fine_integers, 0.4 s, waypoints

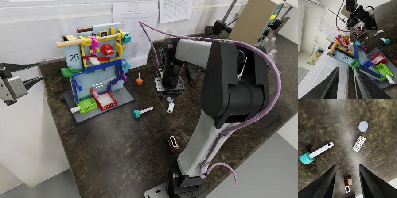R 311 -342 106, 2 -18 -98, -27 -95 16, 41. L 367 71 267, 32 -95 -2, -53 -16 -83, 28. Camera -34 6 597, 54 -41 -74, -41 -89 20
31106,-34203,10643,29426,-3950,676,4090,36671,7058,26679,9407,-19050,20630,2815

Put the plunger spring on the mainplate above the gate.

32593,-40365,6934,30147,-10609,-3708,4160,36644,7046,26657,9409,-19048,20629,2788
